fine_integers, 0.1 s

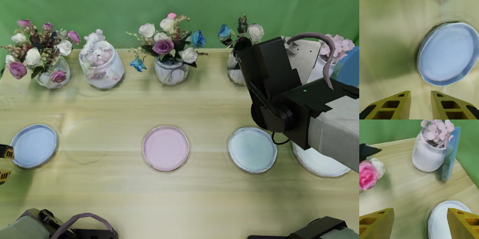R 303 -223 147, 64 -52 -57, -44 -85 28, 54. L 147 368 76, 26 -6 -96, 96 -9 27, 19. Camera -5 -4 575, 47 3 -88, 3 -100 -1
30290,-22291,14660,24090,-4111,11111,5373,14735,36819,7551,21543,19565,2339,1939

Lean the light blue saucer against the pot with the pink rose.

30307,-22284,14687,24090,-4116,11121,5372,14877,36863,7247,21556,19572,2341,2000
